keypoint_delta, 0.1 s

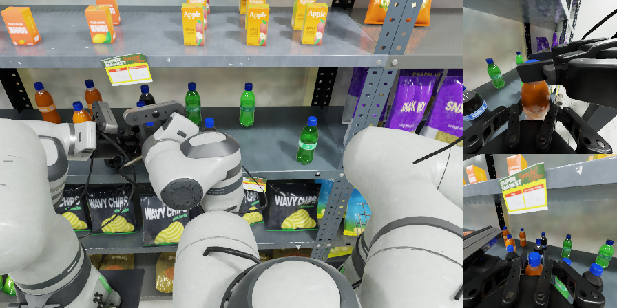R -203 476 696, -36 17 92, 93 0 36, 43. L -197 566 699, 83 38 41, 44 0 -90, 55. Camera 690, 1 64 77, 100 -2 0

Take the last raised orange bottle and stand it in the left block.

R501501501493500497507500502 L504497499483500534518500464
